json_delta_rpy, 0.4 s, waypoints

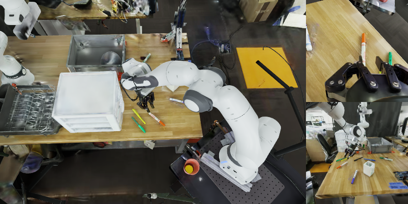R 526 177 67, -66 3 -75, -20 96 21, 40. Camera 114 499 1229, 34 -28 -90, -62 -78 1

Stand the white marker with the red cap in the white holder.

{"arm": {"position": {"x": -13.5, "y": -0.1, "z": -62.3}, "rotation": {"roll": -0.7, "pitch": 0.3, "yaw": -0.8}}}
